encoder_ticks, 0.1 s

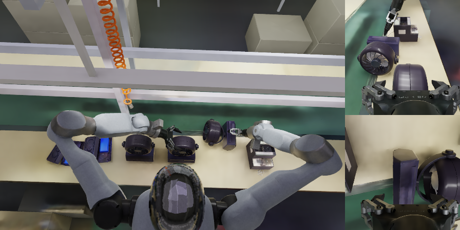R joints 67 43 -150 97 -39 15 6, 509 -386 145, 40 23 -89, 4 96 27, 101. L joints 132 52 -68 -107 -83 -1 25, 406 -45 228, 1 -76 -64, -100 -1 0, 101. Camera -86 19 1341, 51 0 -86, 3 -100 2
2813,2536,347,3157,1609,2220,2112,101,3546,2644,1273,828,1101,2035,2327,101

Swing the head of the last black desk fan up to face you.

2837,2565,368,3195,1661,2229,2061,102,3527,2626,1281,821,1104,2041,2343,101
